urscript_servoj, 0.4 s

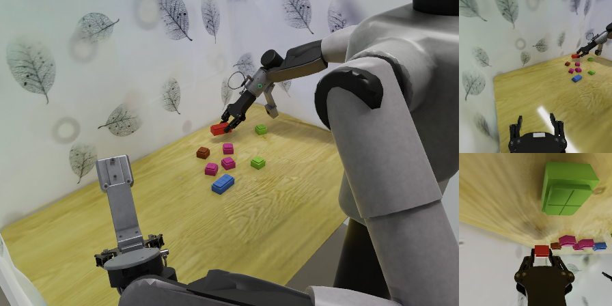R joints 70 31 -95 -46 -128 -7 -49, 586 -116 51, 24 66 -71, -94 34 0, 31. L joints 44 16 -59 -119 -12 26 -70, 258 432 150, 76 -30 -58, -37 -93 0, 70. Camera -182 620 632, 60 -59 -54, -70 -71 0
servoj([1.2237, 0.5470, -1.6635, -0.7953, -2.2398, -0.1229, -0.8526]) # right
rq_move(141) # right
servoj([0.7620, 0.2809, -1.0321, -2.0759, -0.2150, 0.4513, -1.2238]) # left
rq_move(0) # left

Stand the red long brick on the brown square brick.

servoj([1.2248, 0.5490, -1.6610, -0.8008, -2.2376, -0.1223, -0.8497]) # right
rq_move(161) # right
